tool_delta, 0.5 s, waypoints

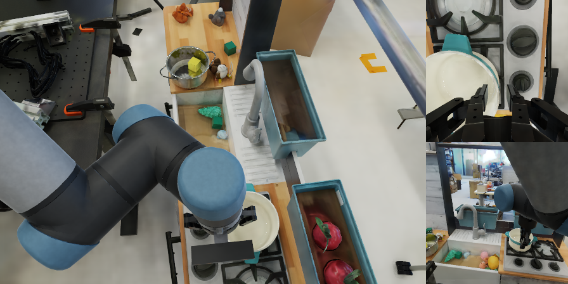R 24 576 107, 7 100 2, -99 8 -9, 28. Camera 669, 1 89 46, 100 -1 0

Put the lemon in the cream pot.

R499499465500500500542
